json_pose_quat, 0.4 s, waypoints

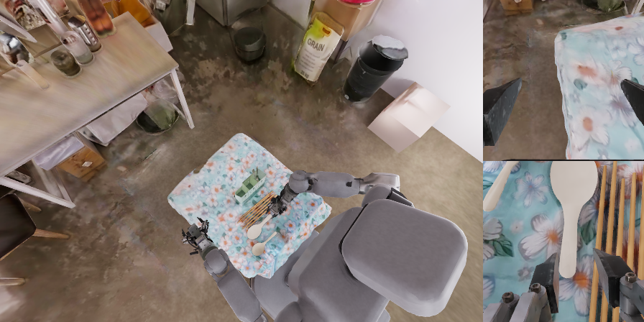R 273 -87 67, 5 52 -85, 99 11 12, 35. L 535 228 151, 80 -9 -59, -14 -99 -4, 88. Camera 216 200 1392, 26 -29 -92, -74 -67 0
{"right": {"position": [0.273, -0.087, 0.067], "rotation": [0.157, -0.628, -0.730, -0.220], "gripper": 0.035}, "left": {"position": [0.535, 0.228, 0.151], "rotation": [0.013, 0.888, -0.070, 0.453], "gripper": 0.088}}

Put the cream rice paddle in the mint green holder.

{"right": {"position": [0.270, -0.084, 0.056], "rotation": [0.220, -0.690, -0.646, -0.240], "gripper": 0.036}}
